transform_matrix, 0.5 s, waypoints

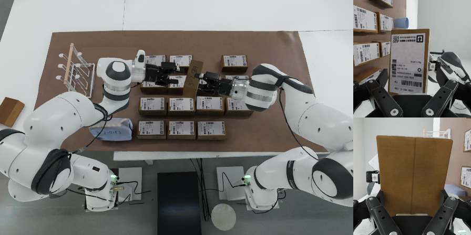R 380 -64 275, 26 96 -1, 1 -1 -100, 79. L 388 -5 295, 4 -96 -29, 2 -29 96, 88. Camera -140 10 1135, 37 1 -93, -1 -100 -1
right matrix: 0.965 0.015 0.264 0.380 -0.263 -0.015 0.965 -0.064 0.018 -1.000 -0.010 0.275; gripper: 0.079
left matrix: 0.999 0.018 0.037 0.388 0.041 -0.289 -0.956 -0.005 -0.006 0.957 -0.290 0.295; gripper: 0.088

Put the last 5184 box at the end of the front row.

right matrix: 0.963 0.015 0.270 0.383 -0.270 -0.008 0.963 -0.063 0.017 -1.000 -0.003 0.276; gripper: 0.038
left matrix: 0.999 0.014 0.042 0.383 0.044 -0.290 -0.956 -0.001 -0.001 0.957 -0.290 0.296
